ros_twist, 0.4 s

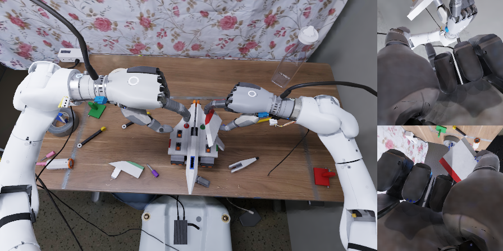R 456 -77 352, -5 59 -81, -59 -67 -45, 48, tips -43 -140 234, -41 -200 237, -13 -144 135, 8 -147 132, 28 -154 129. L 375 31 485, -1 -56 -83, 34 -78 53, 33, tips -61 145 225, -61 188 226, -25 147 126, -5 154 128, 13 161 121. Camera 149 4 947, 43 0 -90, 2 -100 1

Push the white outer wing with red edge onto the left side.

right_twist: {linear: {x: -0.043, y: 0.141, z: 0.101}, angular: {x: 0.31, y: 0.00, z: 0.29}}
right_gripper: {position: 0.001}
right_thumb: {thumb_x: 0.000, thumb_y: 0.000, thumb_z: 0.000}
right_index: {index_x: 0.000, index_y: 0.000, index_z: 0.000}
right_middle: {middle_x: 0.000, middle_y: 0.000, middle_z: 0.000}
right_ring: {ring_x: 0.000, ring_y: 0.000, ring_z: 0.000}
right_little: {little_x: 0.000, little_y: 0.000, little_z: 0.000}
left_twist: {linear: {x: 0.001, y: 0.002, z: 0.000}, angular: {x: 0.01, y: 0.00, z: 0.00}}
left_gripper: {position: 0.033}
left_thumb: {thumb_x: 0.000, thumb_y: 0.000, thumb_z: 0.000}
left_index: {index_x: 0.000, index_y: 0.000, index_z: 0.000}
left_middle: {middle_x: 0.000, middle_y: 0.000, middle_z: 0.000}
left_ring: {ring_x: 0.000, ring_y: 0.000, ring_z: 0.000}
left_little: {little_x: 0.000, little_y: 0.000, little_z: 0.000}
